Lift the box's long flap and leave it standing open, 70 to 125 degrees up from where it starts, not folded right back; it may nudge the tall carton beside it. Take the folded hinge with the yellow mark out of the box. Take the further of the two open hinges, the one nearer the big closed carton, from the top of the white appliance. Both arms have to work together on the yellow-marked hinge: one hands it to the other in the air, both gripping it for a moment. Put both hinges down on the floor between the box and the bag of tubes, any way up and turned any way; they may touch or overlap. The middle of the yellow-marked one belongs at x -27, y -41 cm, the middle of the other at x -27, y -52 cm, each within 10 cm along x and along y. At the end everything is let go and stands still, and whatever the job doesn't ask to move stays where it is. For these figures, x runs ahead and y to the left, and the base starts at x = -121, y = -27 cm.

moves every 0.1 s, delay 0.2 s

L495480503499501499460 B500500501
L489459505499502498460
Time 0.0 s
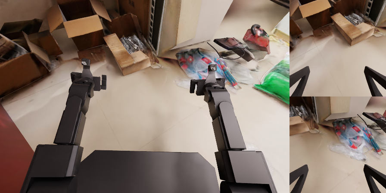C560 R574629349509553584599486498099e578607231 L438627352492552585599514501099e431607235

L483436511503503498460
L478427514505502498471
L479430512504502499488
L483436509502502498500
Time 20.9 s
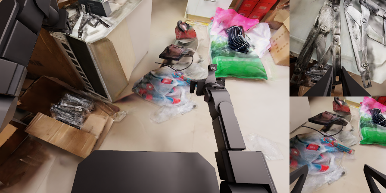C560 R574626349510553584599486497099e578604231 L422582378508585552599500486015e398564279

L500500500500500500486
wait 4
L499488490507500499490
L498476480513500499490
L502474468516503499490
L508476465516505498490
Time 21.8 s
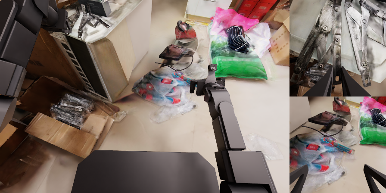C560 R574626349510553584599486497099e578604231 L421581376508583555599499487015e397564277

L511479468515505499490e482507463
L512484466513505499490e483506463
L512488463512506500490
L515488461513506498490
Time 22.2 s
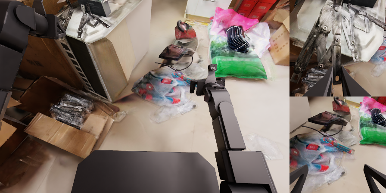C560 R574626349510553584599486497099e578604231 L422576364513572568599498484015e391569262

L511492473509504499490
L512492474508505500490
L516490472510506499490
L519494462510507499490
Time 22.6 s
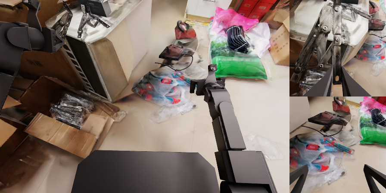C560 R574626349510553584599486497099e578604231 L425575353518564575598499478015e387573249

L515499473506505499490
L518499478505505499490
L522498479506506499490
L529505471505508500490
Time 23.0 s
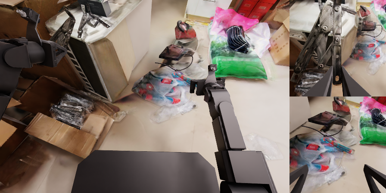C560 R574626349510553584599486497099e578604231 L430576342524557578596499472015e385575238

L521507479502506500490
L523506484502506500490
L528507486502507500490
L536513480501508500490
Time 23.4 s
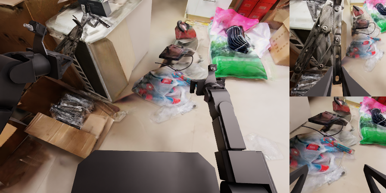C560 R574626349510553584599486497099e578604231 L436580335529555578594500465015e385576232

L528512484500506499490
L527510485500506498490
L529512486501507499490
L535516483501508500490
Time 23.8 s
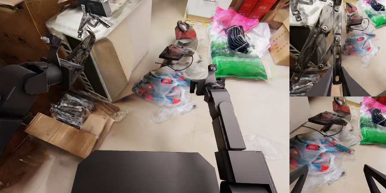C560 R574626349510553584599486497099e578604231 L445586330535557575590501457015e387578231

L528513485499506499490
L525512487499506499490
L526515489500507500490
L530523488500508500490
